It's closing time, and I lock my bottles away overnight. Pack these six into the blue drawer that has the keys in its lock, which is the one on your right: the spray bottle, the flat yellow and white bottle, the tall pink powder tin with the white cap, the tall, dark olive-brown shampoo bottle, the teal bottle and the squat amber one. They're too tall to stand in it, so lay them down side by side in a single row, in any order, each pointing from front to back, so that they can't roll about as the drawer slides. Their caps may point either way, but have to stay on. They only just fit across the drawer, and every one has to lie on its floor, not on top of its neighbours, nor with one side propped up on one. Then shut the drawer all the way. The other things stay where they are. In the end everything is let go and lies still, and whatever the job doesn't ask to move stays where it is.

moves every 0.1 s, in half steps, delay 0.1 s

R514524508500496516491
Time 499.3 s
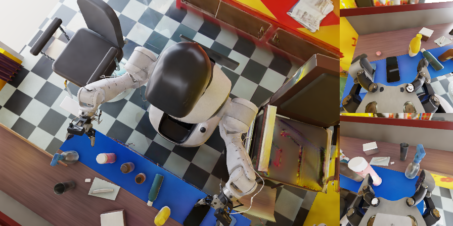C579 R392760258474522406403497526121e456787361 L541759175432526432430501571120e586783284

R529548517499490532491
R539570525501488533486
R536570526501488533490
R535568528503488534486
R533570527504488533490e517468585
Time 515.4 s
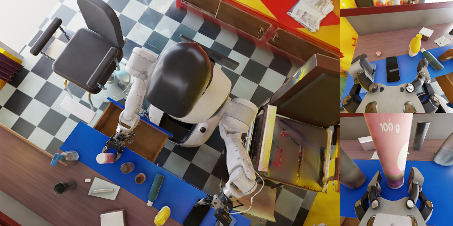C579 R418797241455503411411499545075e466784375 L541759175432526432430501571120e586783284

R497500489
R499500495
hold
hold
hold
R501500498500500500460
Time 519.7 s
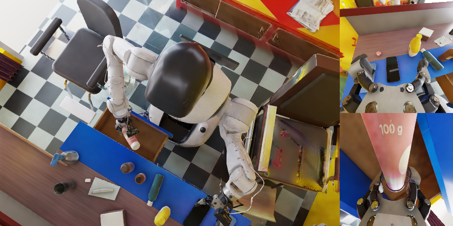C579 R436822284503586448416474452062e430758391 L541759175432526432430501571120e586783284

R513562510535506504490
R516544500528518500490
R516528496521526496490
R520516498513532494490
R523510500510536492490e502516473
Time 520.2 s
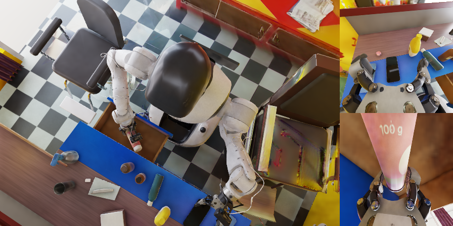C579 R439833287496596472411484458062e432770379 L541759175432526432430501571120e586783284

R528506503505536491490e495506481
R523504504504534493490
R528502503502534492490
R535500500502534489490e506508490
R538500499501534487490e497502489
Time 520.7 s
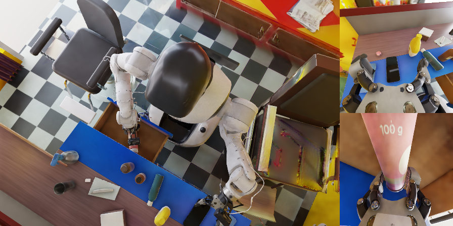C579 R445834287494597477401492490062e435774375 L541759175432526432430501571120e586783284

R533498496500532488490
R538500495498532487490
R545502492499532483490e505506491
R549504492498530480490e495500492
R543502486497526482490
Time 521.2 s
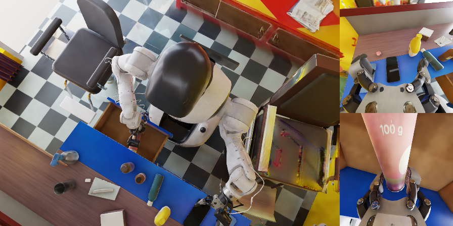C579 R454833285500597477402505521062e437776373 L541759175432526432430501571120e586783284

R550504483495524476490
R558504476494522471490
R564504475496518467490e513510494
R568502471494516466490e507508488
R539502481497508482490
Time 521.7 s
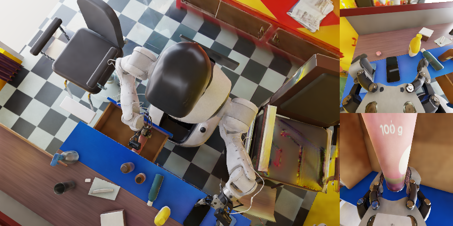C579 R468833279517594470412528539062e441779372 L541759175432526432430501571120e586783284

R545504483501502479490
R559504479502500473490
R552502480503500476490e504510477
R541502485504500481490e491504476
R536504491505496484490
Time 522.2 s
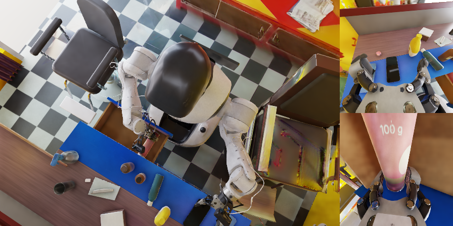C579 R480833274534589470420544541062e443781368 L541759175432526432430501571120e586783284

R535504493505496484490
R530502492503498488490
R525502494503498490490e486498485
R517500499501498494490e477492488
R503508502503498499490
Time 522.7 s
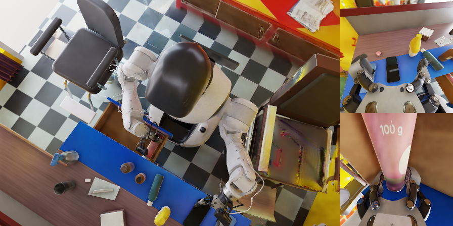C579 R486833272544586473424551541062e443782364 L541759175432526432430501571120e586783284

R505514503504500498490
R506516501505500496490
R509516501505498496490e491498488
R509512501e486496489
R504508500
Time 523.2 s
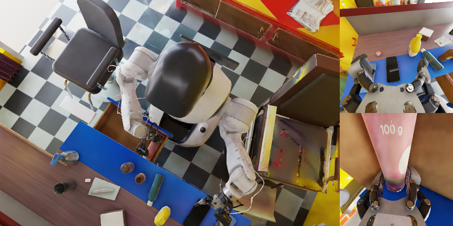C579 R487836272545586476425551542062e440781362 L541759175432526432430501571120e586783284

R502504501
hold
hold
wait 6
R502500501500500500514
R502500501500500500507
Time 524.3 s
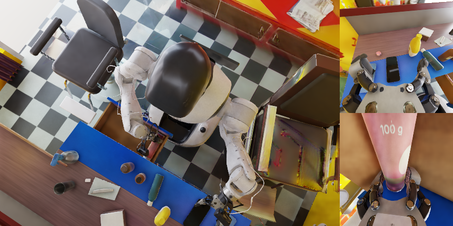C579 R487837272545586476425551542062e439781361 L541759175432526432430501571120e586783284

R500500500500500500505
hold
hold
hold
R484470507
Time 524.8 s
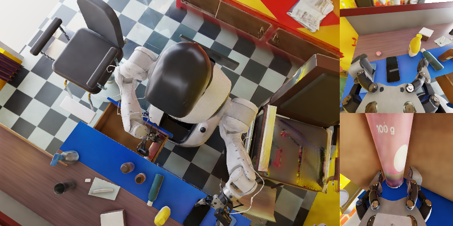C579 R487837272545586476425551542068e439781361 L541759175432526432430501571120e586783284

R467440516
R476416505490494506500
R499408495481488512500
R518408466478478513500e452478448
R521416441483470513500e448478404
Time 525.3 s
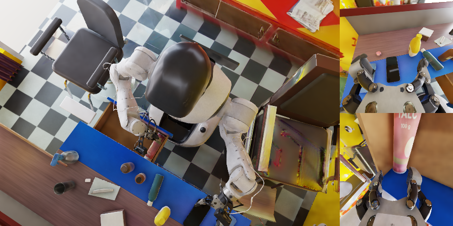C579 R485820273544586473421551533068e433777362 L541759175432526432430501571120e586783284

R507450453489480510500
R500480477495494504500
hold
hold
hold
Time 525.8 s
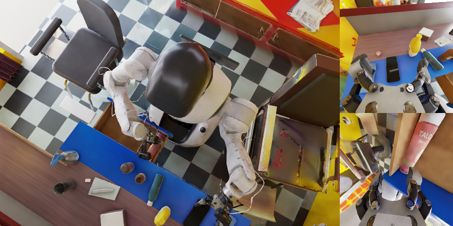C579 R487812266543586473415549521068e427774349 L541759175432526432430501571120e586783284

hold
R510476464497488505500
R521452426494476510500
R520444412493478512500
R514454422496484511500e483452388
R513462431498486511500e481442398
R501476454499492509500
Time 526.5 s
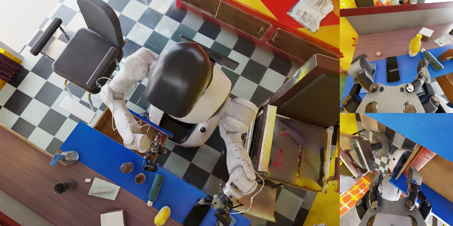C579 R492803251540589478410543507068e426769327 L541759175432526432430501571120e586783284

R500478456500496507494
R502476445504498509494
R504466430502496513495e504434414
R501478454502496508500e496444444
R494480452501502510500
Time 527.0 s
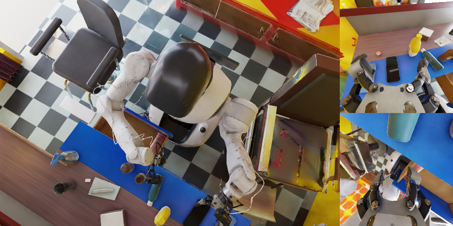C579 R493796239534592481407536504062e426758310 L541759175432526432430501571120e586783284

R493480442505504512500
R495470430505504515500
R494480455504502509500e511440453
R490482454505506512500
R484484441509512517500
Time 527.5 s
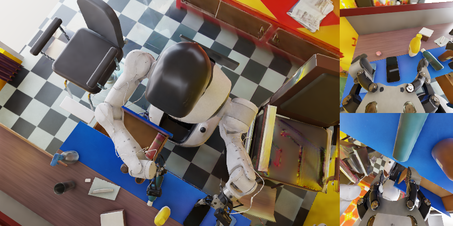C579 R492792226525595484404527508062e430745296 L541759175432526432430501571120e586783284

R489478436507512516500
R492484458505508512500
R488490470505508512494
R485492470506512513494
R485492470505512512500
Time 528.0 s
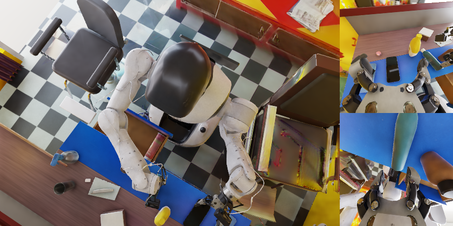C579 R489789215513599488403515518059e439733287 L541759175432526432430501571120e586783284

R487492476503510511500
R491496483502508508500e518460485
R492494486502508508500e517460487
R485494486502510513500
R487494487500512512500
